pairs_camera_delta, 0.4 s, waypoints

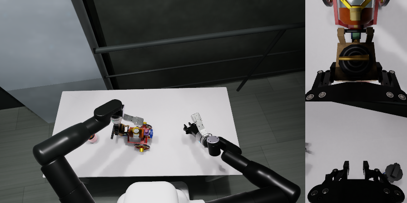R 214 146 1190, -33 -30 89, 92 -33 23, 25. L -202 152 1145, -9 45 89, -9 88 -46, 60. Camera 1277, 0 -46 -89

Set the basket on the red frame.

R: position x=+73 y=+2 z=+30 rotation rx=-3.3 ry=+15.5 rz=+23.5 | L: position x=+0 y=+0 z=+0 rotation rx=-0.1 ry=-0.1 rz=+0.0 grip=-15
